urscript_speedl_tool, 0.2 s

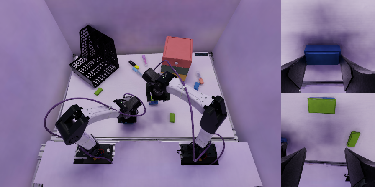R 76 803 440, -2 94 34, 100 0 7, 74. L -102 928 360, 1 95 31, 100 -1 0, 62. Camera 952, -2 86 52, 100 2 0

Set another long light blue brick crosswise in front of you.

speedl(in_tool([0.000, 0.000, 0.000, 0.00, 0.00, 0.00]), a=5) # right
rq_move(26) # right
speedl(in_tool([-0.001, -0.002, 0.003, 0.01, 0.01, 0.00]), a=5) # left
rq_move(105) # left
